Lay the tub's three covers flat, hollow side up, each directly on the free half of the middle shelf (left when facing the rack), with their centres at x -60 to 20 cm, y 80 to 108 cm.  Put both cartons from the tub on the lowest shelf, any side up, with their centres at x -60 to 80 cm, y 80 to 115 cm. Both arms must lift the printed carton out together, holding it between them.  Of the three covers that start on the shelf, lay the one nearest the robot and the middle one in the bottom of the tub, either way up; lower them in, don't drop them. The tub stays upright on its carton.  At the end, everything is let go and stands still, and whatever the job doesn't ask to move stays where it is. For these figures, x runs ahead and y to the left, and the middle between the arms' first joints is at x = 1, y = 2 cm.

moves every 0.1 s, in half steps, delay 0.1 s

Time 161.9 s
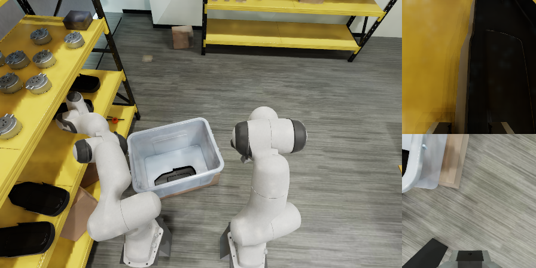C557 R583783389500600500589500546000e554638335 L304781461460589522484469594030e395706360

L501500496
L501500496
L501500496
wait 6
L501496498
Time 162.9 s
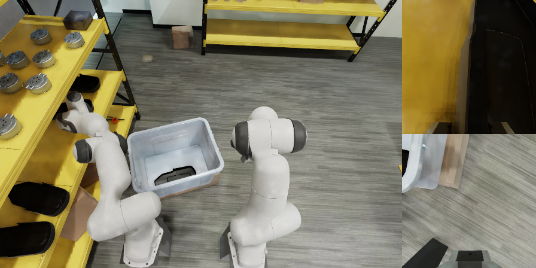C557 R583783389500600500589500546000e554638335 L304781461461589522483470594030e395706360

L500496500
L500494500
L502494501500498500470
L502496501500498500470
L502498501498500499486
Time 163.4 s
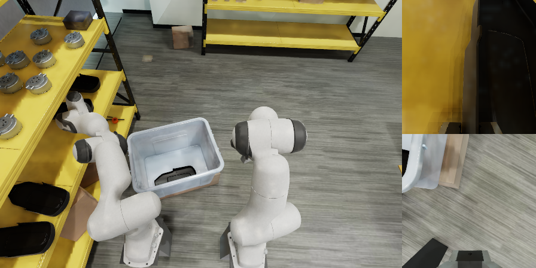C557 R583783389500600500589500546000e554638335 L304781461461589522483469594010e395706360

L500498500499500502495
L500498500499500502495
L500498500499500502495
L500490500499500504495
